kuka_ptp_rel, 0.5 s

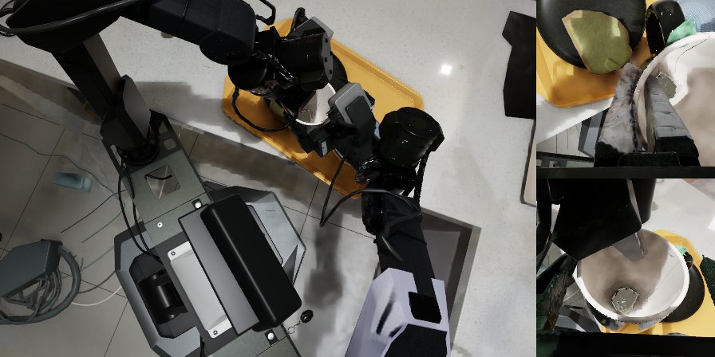R joints 49 129 -98 -7 41 -27, 302 167 240, -9 94 -31, 99 11 2, 100. L joints -34 89 -66 37 22 -43, 294 213 212, 46 5 -89, 23 -97 7, 9. Camera 112 -12 812, 10 18 -98, 87 -49 0

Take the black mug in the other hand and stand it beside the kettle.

R: PTP_REL {A1 -0.50, A2 -1.18, A3 1.28, A4 -0.16, A5 0.38, A6 0.09}
R: GRIP(100.7)
L: PTP_REL {A1 0.05, A2 -0.26, A3 1.26, A4 -1.09, A5 -0.02, A6 0.04}
L: GRIP(0.0)
